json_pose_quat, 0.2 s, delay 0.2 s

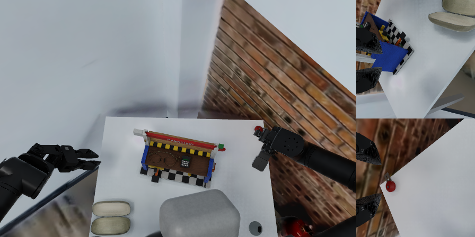R 487 -359 137, 36 -18 -91, 50 87 3, 55. L 350 350 225, 21 -56 -80, 84 52 -15, 24. Camera 75 47 1248, 41 -1 -91, 1 -100 2
{"right": {"position": [0.487, -0.359, 0.137], "rotation": [0.204, 0.254, 0.945, -0.040], "gripper": 0.055}, "left": {"position": [0.350, 0.350, 0.225], "rotation": [0.235, 0.441, 0.840, -0.211], "gripper": 0.024}}

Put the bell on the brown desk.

{"right": {"position": [0.516, -0.360, 0.115], "rotation": [0.173, 0.394, 0.901, -0.059], "gripper": 0.056}, "left": {"position": [0.351, 0.350, 0.225], "gripper": 0.026}}
